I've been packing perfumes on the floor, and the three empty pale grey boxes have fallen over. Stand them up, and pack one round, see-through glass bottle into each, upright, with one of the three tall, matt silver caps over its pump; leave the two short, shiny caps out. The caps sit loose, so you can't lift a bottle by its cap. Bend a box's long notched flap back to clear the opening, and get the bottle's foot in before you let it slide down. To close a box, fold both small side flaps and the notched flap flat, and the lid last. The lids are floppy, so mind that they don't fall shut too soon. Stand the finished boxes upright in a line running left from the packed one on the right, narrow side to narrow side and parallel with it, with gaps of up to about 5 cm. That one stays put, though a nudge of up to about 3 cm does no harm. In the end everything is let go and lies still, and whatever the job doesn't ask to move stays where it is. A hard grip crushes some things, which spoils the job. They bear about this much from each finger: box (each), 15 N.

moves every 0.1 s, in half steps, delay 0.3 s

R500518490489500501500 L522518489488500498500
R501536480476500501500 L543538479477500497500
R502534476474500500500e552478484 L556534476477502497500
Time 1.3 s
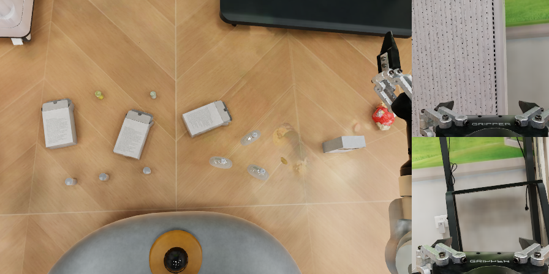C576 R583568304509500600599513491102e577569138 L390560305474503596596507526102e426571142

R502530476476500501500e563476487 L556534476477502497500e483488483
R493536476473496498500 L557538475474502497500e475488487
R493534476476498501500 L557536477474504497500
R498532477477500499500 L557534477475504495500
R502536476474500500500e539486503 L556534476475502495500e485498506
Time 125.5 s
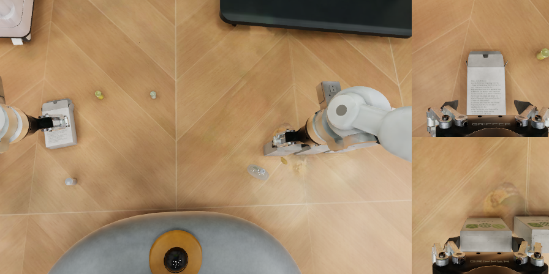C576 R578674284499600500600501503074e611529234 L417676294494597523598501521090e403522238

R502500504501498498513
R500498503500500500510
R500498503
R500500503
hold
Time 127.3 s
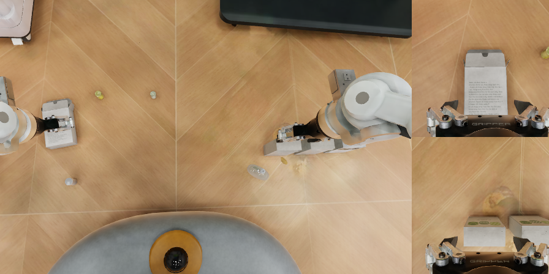C576 R577662284498600501600502498085e616521234 L417685296494597523598501520090e409530237

R456518440497538500492 L491498505502498501492e491504492
R452518442499538502492 L497500500500498500492
R455518442499538502492 L498500496500500500492
R455516442499538502492 L496500499500500500492
R472510461499522502492e506532474 L497500500500500500492
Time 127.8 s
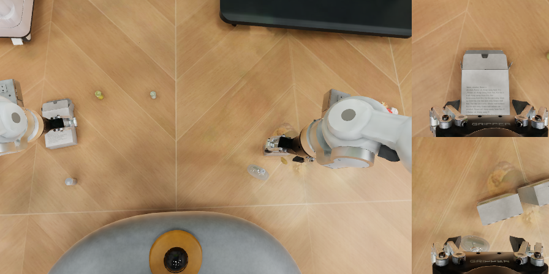C576 R567664273500600501594501465073e617523232 L417690297494597523598501521081e413537235

R487504481497506500492e505522481 L499500502500500500492
R501502496500502500492 L501500498500500500494
R503500500500500500492 L501500498500500500495
R503500497500500500492 L500500500500500500495
R501500498500500500492 L500500500500500500506
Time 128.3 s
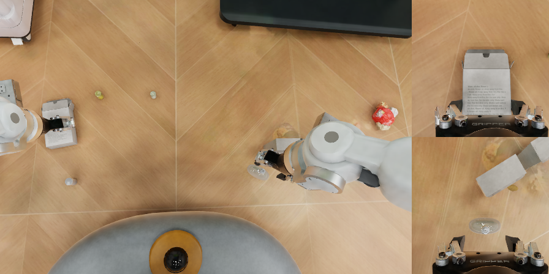C576 R561666266500600501587501450061e617528228 L416690297494597523598501521075e413537235

R501500498500500500492
R501500498500500500492
R501500498500500500492 L517488488498490499500
R500500500500500500492 L534476474498478499500
R500500500500500500492 L558480467498470496500
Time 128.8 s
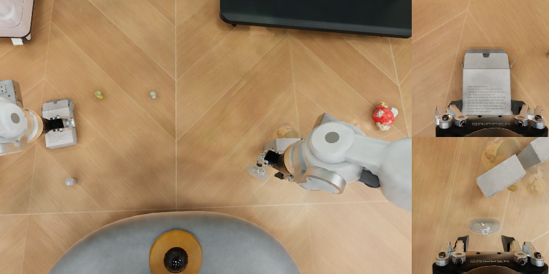C576 R561666266499600501587501450048e617529228 L416690297494597523598501521074e412536235

R500500500500500500492 L570492462497466495500
R500500500500500500494e503512487 L571500458497464495500e488522477
Re504514485 L570502456497464497500e487534469
L569502454498462496500
L572500456498462496500
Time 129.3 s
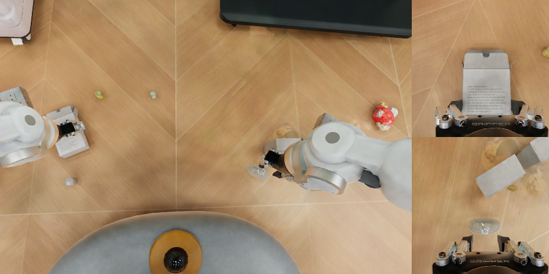C576 R561666266500600501587501450036e617529228 L427687289489597519589501546075e410535234

L570500456498464499500
L572502456500466497500e508550462
L574502455500464497500e508558452
Re503514487 L569504451498460496500
Re504514485 L570502456498464499500
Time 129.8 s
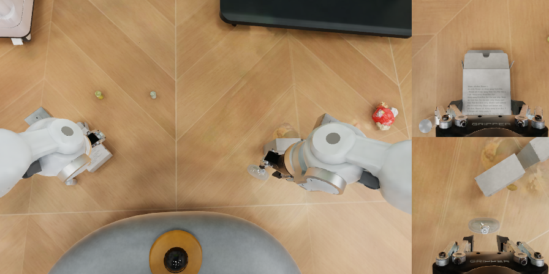C576 R561666266499600501587501450035e618530226 L442686279483597515569502572074e411543229

L567500459500466500500e529548464
L546500473500480500500e517544460
L540504471500480497500
L533500478503478500500
L542500475500482500500
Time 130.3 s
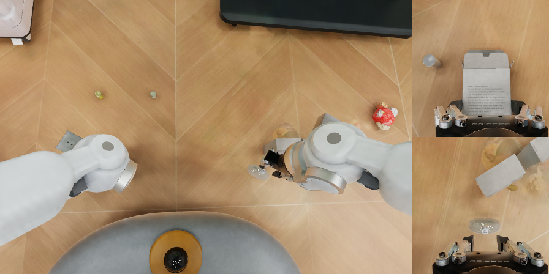C576 R561666265499600501587501450035e618532225 L456687269479597509545502589075e415554221

L536500478498486499500e523528475
L519500490500492500500e514524473
Re500510490 L513508487498492499500
Re500510490 L513510490500492500500
L515508491500492500500
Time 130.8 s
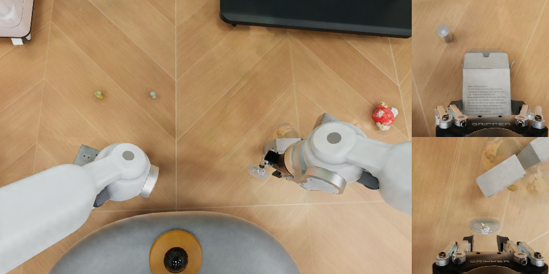C576 R561666266499600501587501450035e618532224 L462687264477597507532501595075e419559216

L515508491500492500500
L514508493500492500500e518518481
L512508492500494500500e518520478
L509508489498496499514
L504504495500498500512
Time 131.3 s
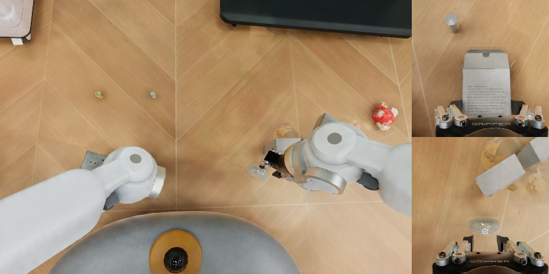C576 R561666265499600501587501450035e619533223 L464689263476597506527500596075e422562213

L502500501500500500509
hold
hold
hold
hold
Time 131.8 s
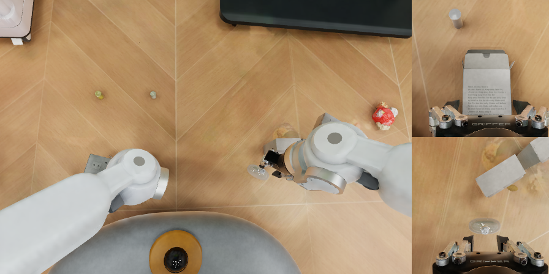C576 R561666266499600501587501450035e619533223 L465690262476597505525501597086e422564210

L503500500497500485500
L503500500493500471500
L489500501493498468500
L494500501493498468500
L501500498491498467500e469504462
L494500501491498467500e479508459
L491502498491496467500
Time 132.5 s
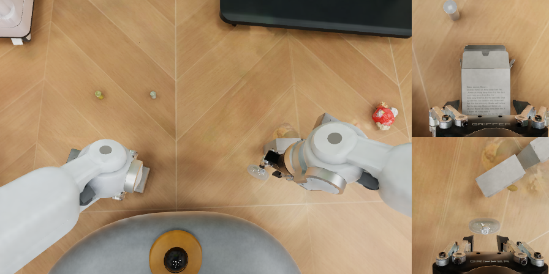C576 R561666266499600501587501450035e619533223 L467690262499600500526500597086e416563207

Re501508493 L488502498493496468500
Re500510490 L490502502493496468500
L490504500493496468500e517516483
L486504501491498470500e530520489
L497504497490496465500
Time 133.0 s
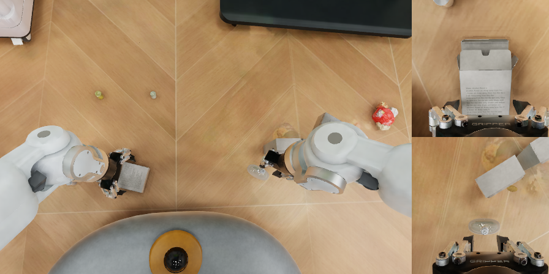C576 R561666266499600501587501450035e619533223 L468689261531595492526499597086e412564202

L495504503492496481500
L486506504
Le504504493
Le502504491
hold
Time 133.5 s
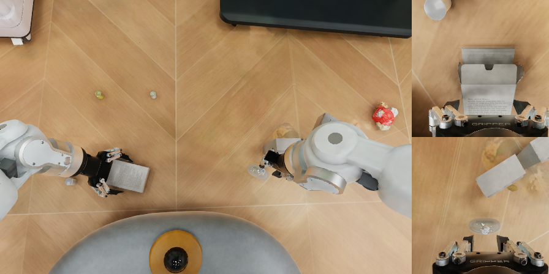C576 R561666266499600501587501450035e619534222 L466690261548587487525500597086e417565202

hold
hold
hold
hold
R500520500
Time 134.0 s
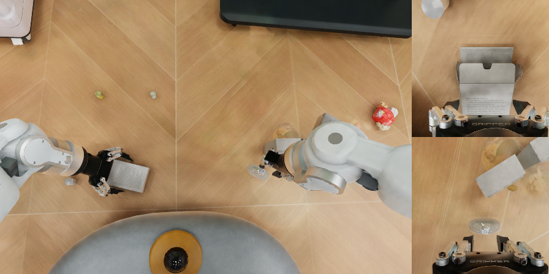C576 R561666266499600501587501450035e618535222 L467690262549586487525500597086e418566202

R502540501
R498552499 Le508510484
R500554497 Le512512482
R500534497498500499495 L509496502501496498495
R500514497498500499495 L502498501500500500495
R497502500500500500492 L497500497500500500492
R498500499500500500492 L494500501502500501492
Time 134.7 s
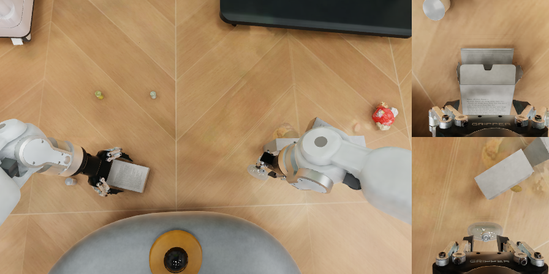C576 R562676266500600501587501450034e615539223 L467690262549586488524500597085e419567201

R498500499500500500492 L500500500502500501492
R498502499500500500492 L499500502500500500492
R500500500500500500492 L499500502500500500494
R499500502500500500492 L500500500500500500495
R499500502500500500492 L500500500500500500495
